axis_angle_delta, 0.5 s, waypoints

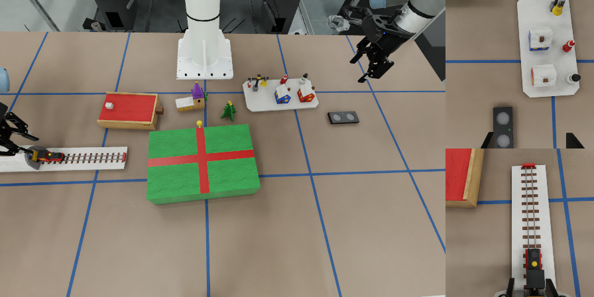R 497 -570 104, 1 25 -97, 100 -4 0, 43. L 295 537 207, 0 -13 -99, -100 2 0, 88. Camera 804 7 707, -41 7 -91, 6 100 5

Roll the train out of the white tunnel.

right position: 0.1 0.6 -1.0; rotation: 0.25 0.03 0.97 2.0; gripper: 4.4
left position: -0.9 -1.3 0.0; rotation: -0.05 0.02 -1.00 3.7
